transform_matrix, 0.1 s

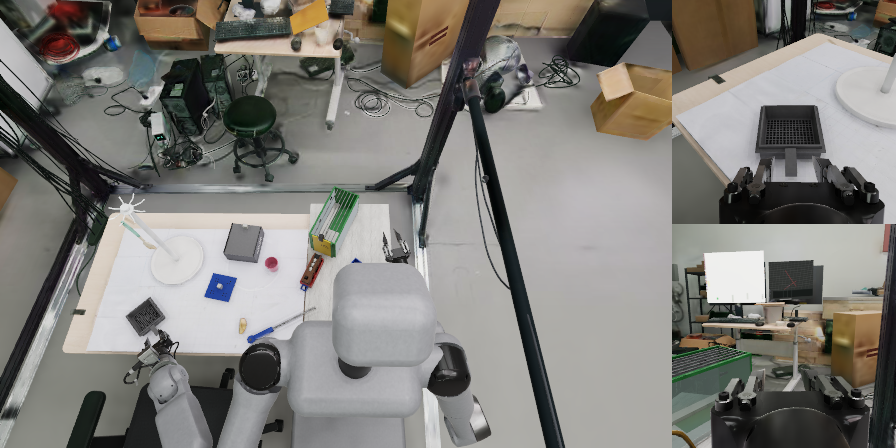R 496 -148 166, 97 24 -9, 24 -97 0, 40. L 132 679 89, 57 56 -60, 71 -71 0, 42. Camera -105 30 1365, 47 1 -88, 1 -100 -1
right matrix: 0.086 0.239 0.967 0.496 0.024 -0.971 0.238 -0.148 0.996 0.002 -0.089 0.166; gripper: 0.040
left matrix: 0.427 0.705 0.566 0.132 0.427 -0.709 0.561 0.679 0.797 0.002 -0.604 0.089; gripper: 0.042

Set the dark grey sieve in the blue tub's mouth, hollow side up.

right matrix: 0.086 0.240 0.967 0.496 0.023 -0.971 0.239 -0.148 0.996 0.002 -0.089 0.166
left matrix: 0.410 0.705 0.579 0.144 0.411 -0.709 0.572 0.690 0.814 0.003 -0.581 0.066; gripper: 0.040
